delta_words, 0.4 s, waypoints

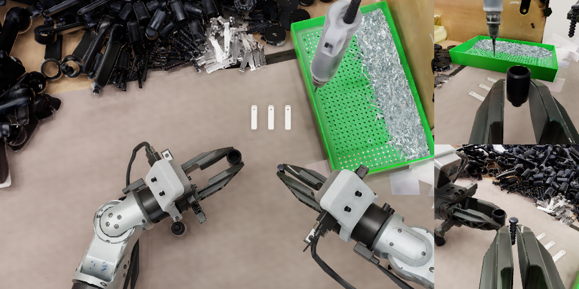R 44 722 128, -78 24 57, 59 1 81, 5. L -26 776 156, 87 1 49, 49 -4 -87, 19. Camera 852, -6 97 22, 100 6 0

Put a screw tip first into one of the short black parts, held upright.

R left 2 up 6 away 1 tipaway 1 tipleft 1 close 5 L right 3 up 4 near 1 tipaway 1 cw 1 close 19
